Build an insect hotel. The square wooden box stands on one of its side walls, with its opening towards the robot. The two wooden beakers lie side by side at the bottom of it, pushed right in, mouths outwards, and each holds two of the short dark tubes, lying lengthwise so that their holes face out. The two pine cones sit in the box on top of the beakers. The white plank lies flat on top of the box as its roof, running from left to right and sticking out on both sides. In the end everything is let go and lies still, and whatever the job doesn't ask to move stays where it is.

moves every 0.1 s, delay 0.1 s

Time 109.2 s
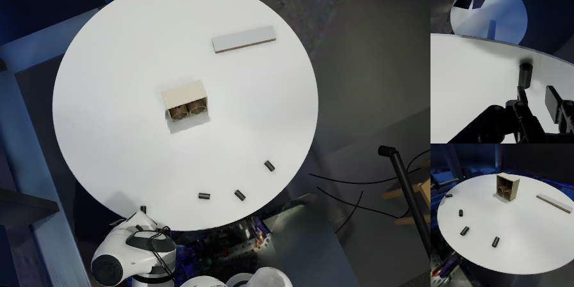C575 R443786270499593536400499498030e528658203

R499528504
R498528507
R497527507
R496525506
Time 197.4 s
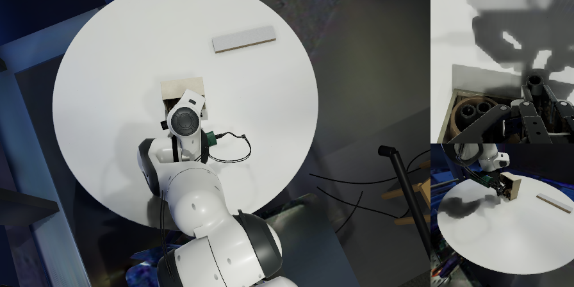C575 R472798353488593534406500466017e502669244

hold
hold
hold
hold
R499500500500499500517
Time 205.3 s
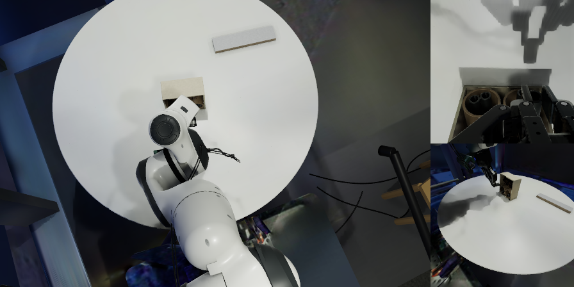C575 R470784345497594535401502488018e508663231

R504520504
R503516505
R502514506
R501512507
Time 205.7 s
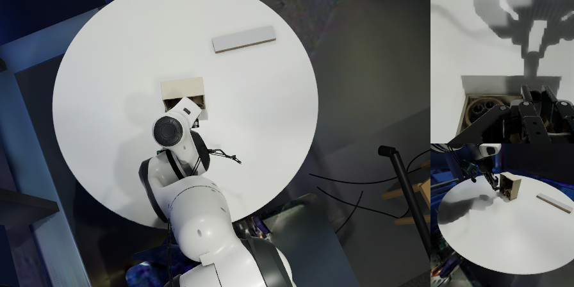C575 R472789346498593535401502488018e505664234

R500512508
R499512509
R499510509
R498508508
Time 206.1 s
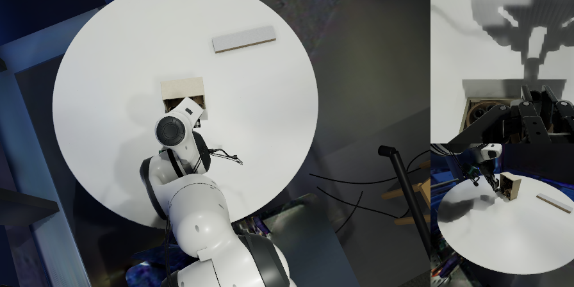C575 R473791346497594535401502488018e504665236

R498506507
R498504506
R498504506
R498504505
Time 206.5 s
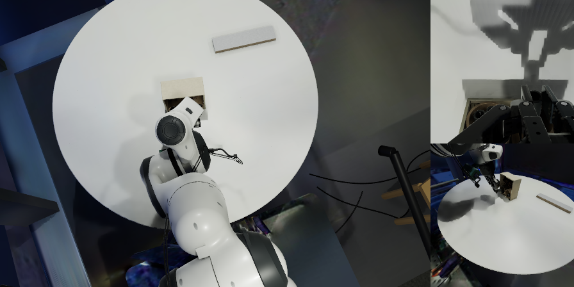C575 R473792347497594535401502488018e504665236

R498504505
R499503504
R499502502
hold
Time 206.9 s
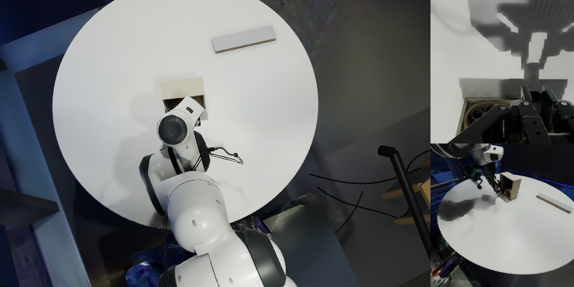C575 R472793348496593536401501487018e503666238

hold
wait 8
R500499503
R500499507
R499499510
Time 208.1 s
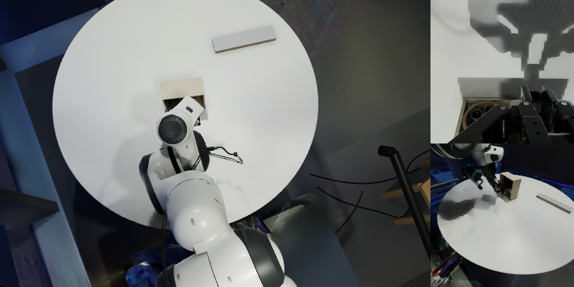C575 R472793349496593536401500487018e503666238

R499501513
R499503515
R500506516
R500508515
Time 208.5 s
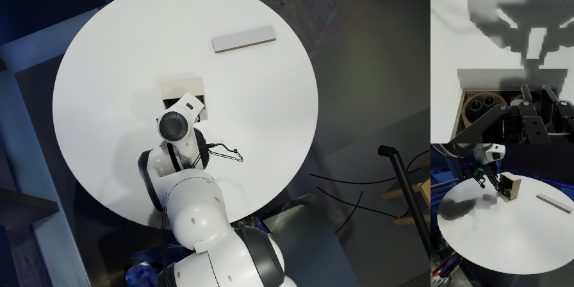C575 R472791351495593537401500487018e503667239

R500508515
R500508512
R499508512
R500508512
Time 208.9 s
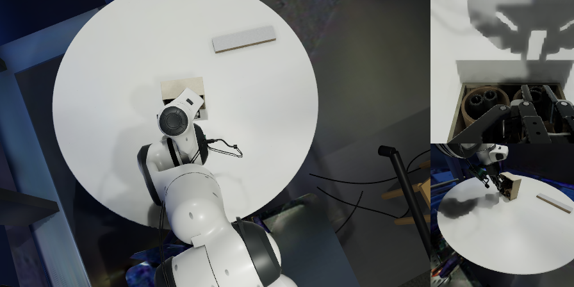C575 R472792355495593537401500487018e501668241

R500507511
R500507509
R500506506
R500506503
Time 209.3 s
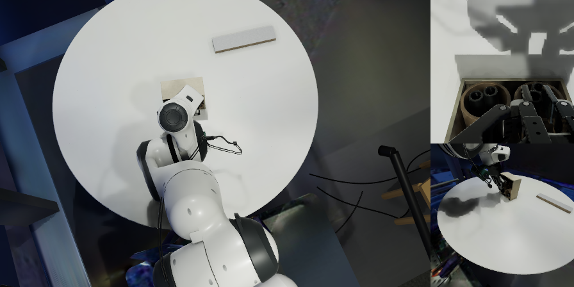C575 R472792357495593537401500487018e501669243

R500506502
R500506502
R500505502
R500505502
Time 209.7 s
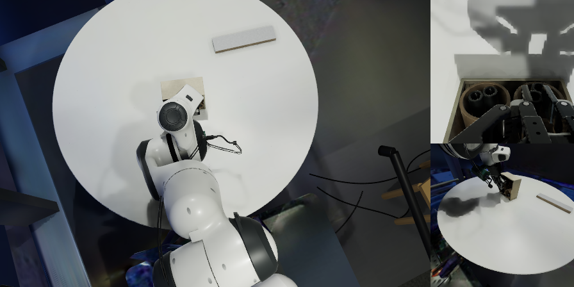C575 R472793357495593537401500487018e500669243

R500503502
R500502501
hold
hold
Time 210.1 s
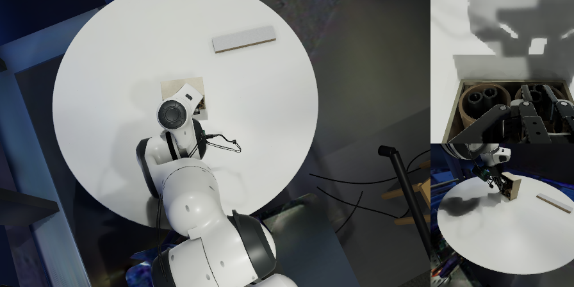C575 R472794358496593536401501487018e500670244

hold
hold
R500500499500500500516
R500500499500500500516
R500500499500500500516
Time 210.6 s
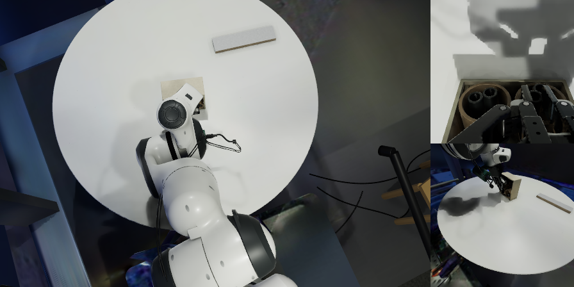C575 R472794358496593536401501487022e500670244

R500500499500500500509
hold
hold
hold
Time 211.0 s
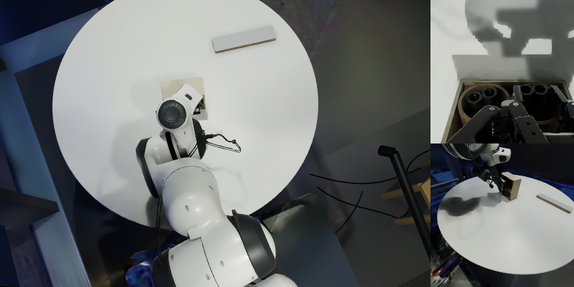C575 R472794358496593536401501487034e500670244

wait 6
R502498492
R502497486
R502497485
R501498483
R500498484
R499498486
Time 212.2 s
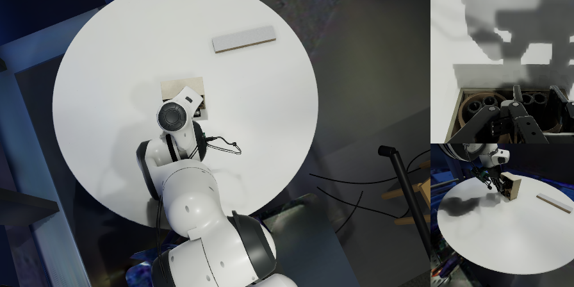C575 R472796355496594534401501487034e500670244

R499500489
R499501493
R498502495
R498503497
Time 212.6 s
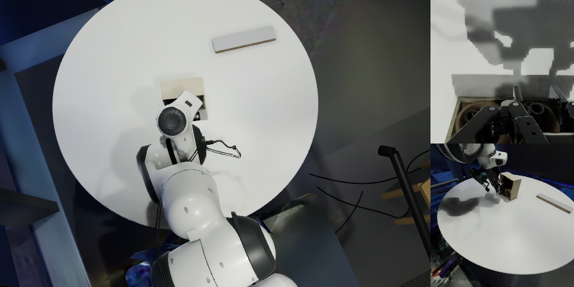C575 R471797353496594534401501486034e500669243

R497502498
R497502499
R497501499
R497501500
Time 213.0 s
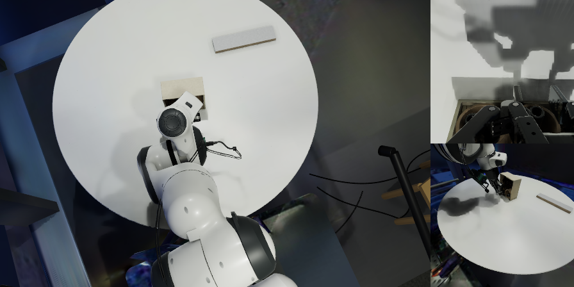C575 R472798352496594534401501486034e500670243

R497501500
R496500500
R497501499
R498501499
hold
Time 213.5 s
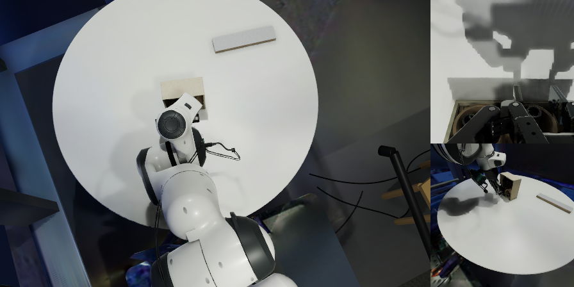C575 R470798352495593535401500487034e499670243

R502500501
R503499502
R503499502
R502499502
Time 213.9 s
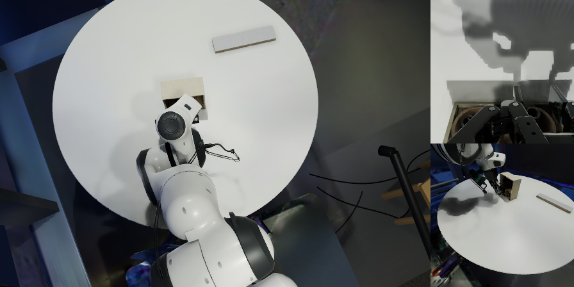C575 R470798352495593536401500488034e499670243

hold
hold
hold
hold
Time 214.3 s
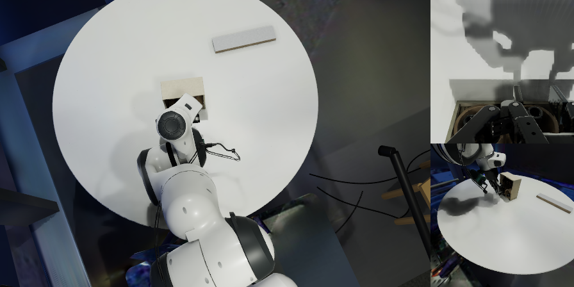C575 R471798352496593536401501487034e499670243

hold
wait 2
R500500501500500500468
R500500501500500500468
R500500500500500500469
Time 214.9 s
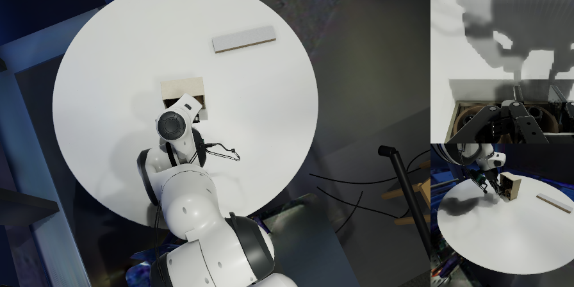C575 R471798352496593536401501487026e499670243

R500500500500500500484
R500500500
R500500500
R500500500
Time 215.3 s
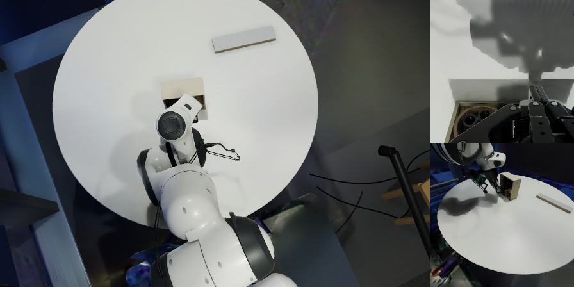C575 R471798352496593536401501487002e499670243

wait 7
R500500504
R499500508
R500500508
R500501510
R501502510
R502502510
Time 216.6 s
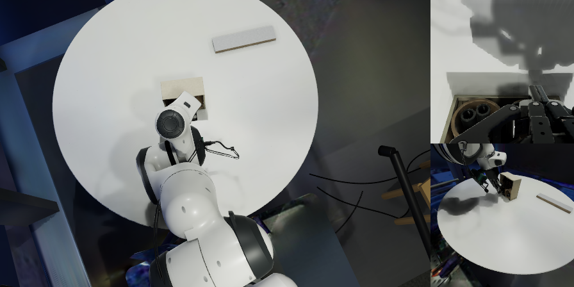C575 R470797354496593537401501487002e499670244

R502502510
R502502510
R501502510
R500502507
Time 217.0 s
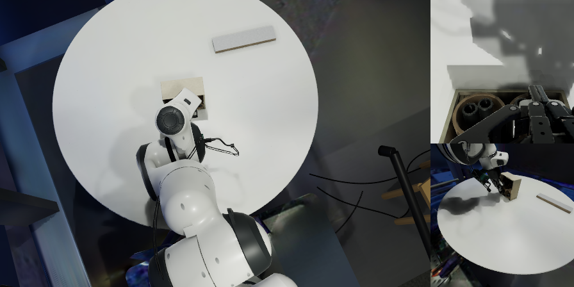C575 R471797357497593537401501488002e498671245

R499503504
R499503502
R499502501
R499502501
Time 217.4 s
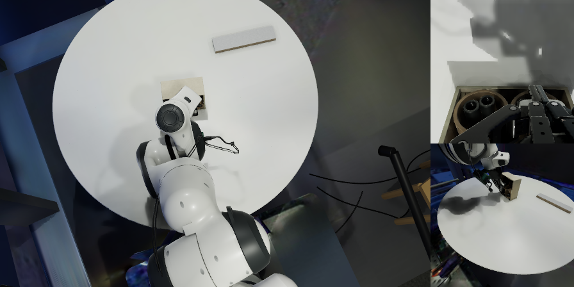C575 R471797358497593537401502488002e498672246

R499502501
R499501500
hold
hold
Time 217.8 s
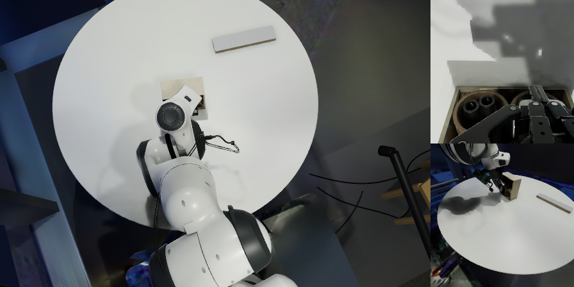C575 R471798358497593536401501488002e498672246

hold
hold
hold
hold
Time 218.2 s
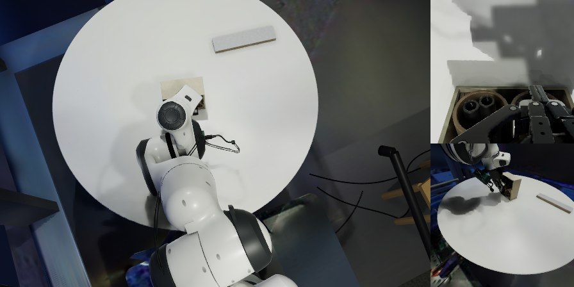C575 R471798359496593536401501487002e499672246

R502501491
R505502481
R519502482
R532501485
R543497491
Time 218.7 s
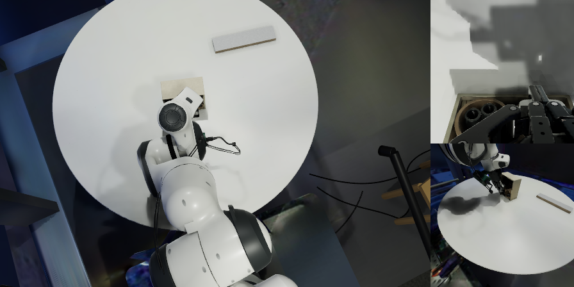C575 R473800357497594535401501487002e499672247

R550494495
R550492496
R545491495
R532492492
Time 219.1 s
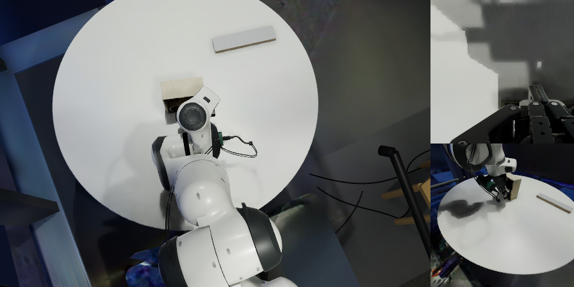C575 R486801358497594535401502487002e503671248

R518492495
R506491498
R499491501
R497490505
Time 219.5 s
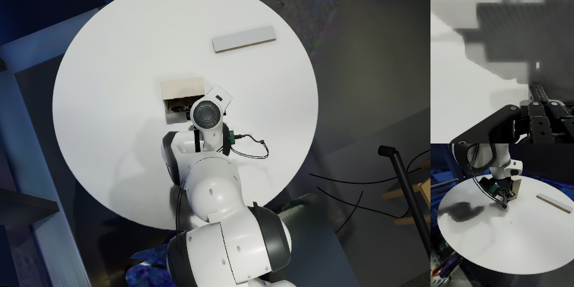C575 R493801359497594535401501487002e506671249

R498491508
R500493510
R501495510
R501497511
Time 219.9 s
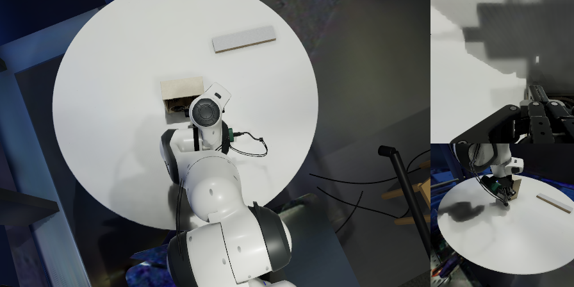C575 R492799361496593536401501487002e507671249

R500498511
R500499511
R500500511
R500500510
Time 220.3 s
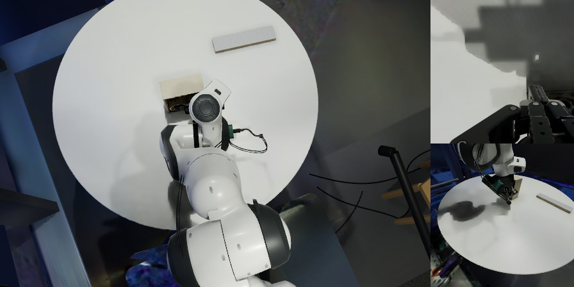C575 R492799364496593536401500487002e506672251

R501499508
R501499505
R501498503
R501498501
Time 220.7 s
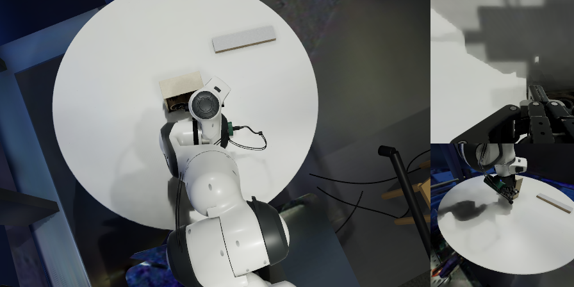C575 R491799366496593536401501487002e506673252

R501498501
R501498501
R501498501
R501498501
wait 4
R507495488500500500540
R514490478500500500540
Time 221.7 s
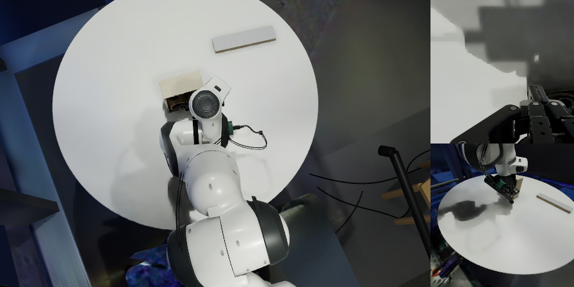C575 R492799366496593536401501487003e506673252

R527488483501499501540
R538485490503499501540
R544484498504498501540
R544486508505498501540
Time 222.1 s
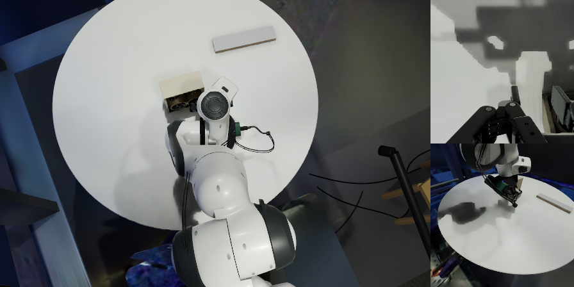C575 R499797365495593536401500486045e509671251

R540488515505498501531
R535489521506499501519
R529489529506499501507
R525490536506499501500
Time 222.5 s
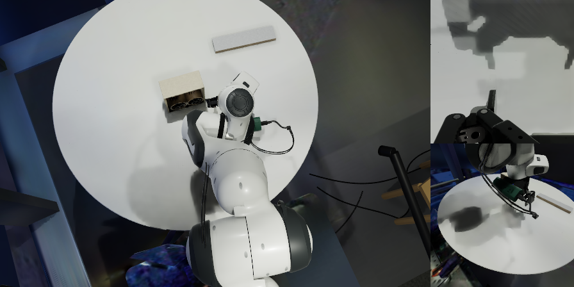C575 R512794370494591540401500485082e516671252

R522493541505498501500
R520497545505498501500
R519499547504498501500
R517499548504499501500
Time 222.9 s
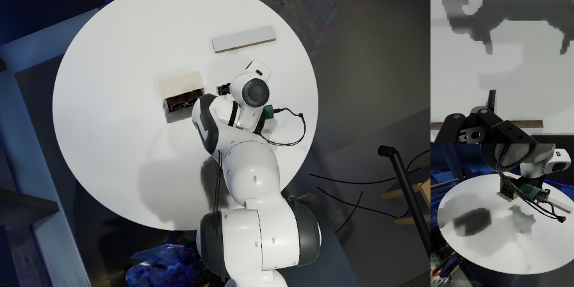C575 R520789381492589545402500483082e520673255

R516499549504499501500
R515498549504499501500
R514498549504498501500
R512497550504498501500
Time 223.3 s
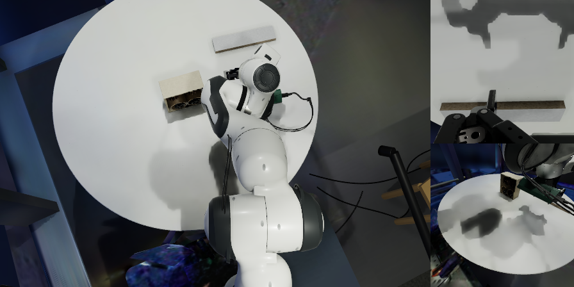C575 R526787394491587549402500482082e523678262

R510497552504498502500
R508498552504498502500
R503498554505498502500
R498499554505498501500
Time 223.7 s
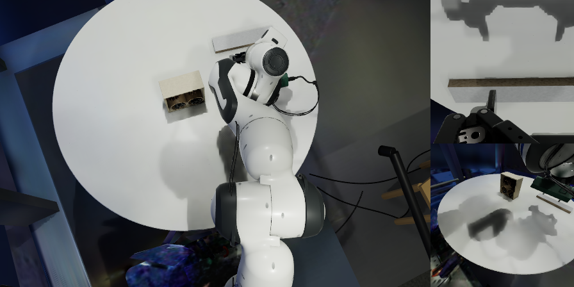C575 R530785407489584552402500480082e526685269

R494500552504498501500
R493502541503499501500
R492502535503499500500
R491502530
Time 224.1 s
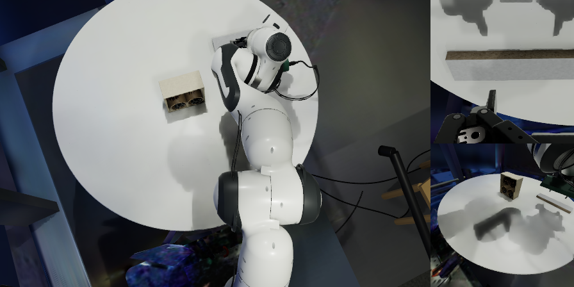C575 R530783420487582556402499478082e527693275

R489502527502499499500
R489502524
R490503520
R492504517501500499500
